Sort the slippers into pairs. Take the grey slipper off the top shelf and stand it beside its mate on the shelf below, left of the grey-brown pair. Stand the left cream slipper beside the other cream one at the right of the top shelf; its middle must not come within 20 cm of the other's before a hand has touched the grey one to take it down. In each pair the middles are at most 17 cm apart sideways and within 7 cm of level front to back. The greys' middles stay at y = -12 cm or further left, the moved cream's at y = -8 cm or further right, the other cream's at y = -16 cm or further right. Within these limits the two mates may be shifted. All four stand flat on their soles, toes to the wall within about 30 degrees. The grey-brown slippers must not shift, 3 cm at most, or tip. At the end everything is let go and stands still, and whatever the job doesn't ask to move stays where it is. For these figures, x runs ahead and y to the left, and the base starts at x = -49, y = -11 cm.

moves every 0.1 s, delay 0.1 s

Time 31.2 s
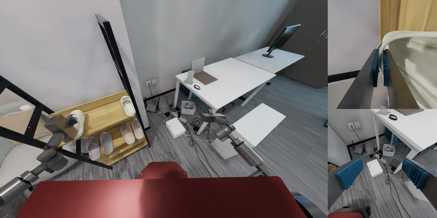C549 R591661376499564577600500502075e613624258 L343631346456528586513596475006e358606220 E500550

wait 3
L505499503
L510499506
L522499513
L532499518500499500494
L544498525500498499494
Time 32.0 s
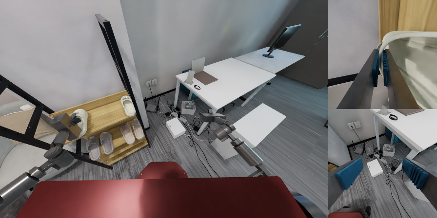C549 R591661376499564577600500502075e613624257 L349631350456528585513596475006e361610226 E500550

L551498530500497499494
L556497533501497499494
L557496533
L556497532501498500494
L553498531
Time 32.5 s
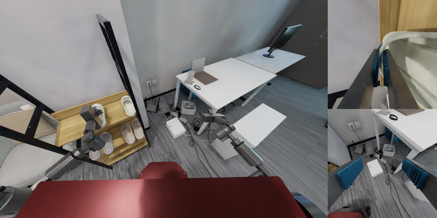C549 R591661376499564577600500502075e613624257 L376631366452528583514596475006e380622248 E500550

L544504528500499500494
L534509524
L523514518
L515518513
L508515507
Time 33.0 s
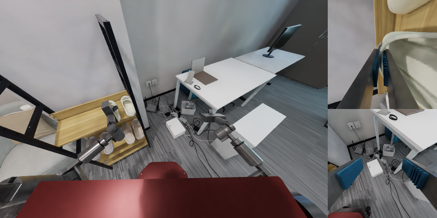C549 R591661376499564577600500502075e613624257 L394637379451529582514596475006e397624262 E500550

L503511503
L500506501
hold
hold
hold
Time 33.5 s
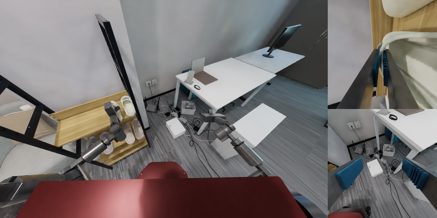C549 R591661376499564577600500502075e613624257 L395640381451527583514596477006e399624264 E500550

L501501499500499500539
L500500499500499500539
L500499500500500500521
hold
L503498496
L505496492
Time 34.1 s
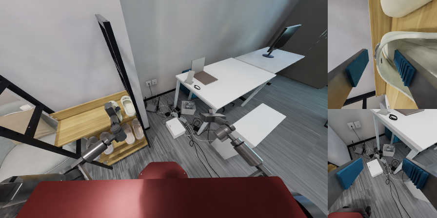C549 R591661376499564577600500502075e613624257 L396640380450528582515596476044e400625263 E500550

L511493482
L515491473
L519487466
L522483462
L520482466
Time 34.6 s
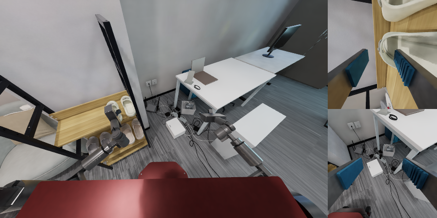C549 R591661376499564577600500502075e613624257 L403635367450528582514596476044e403628256 E500550

L516482472499499499500
L510486482
L507491489
L503495495
L501498499
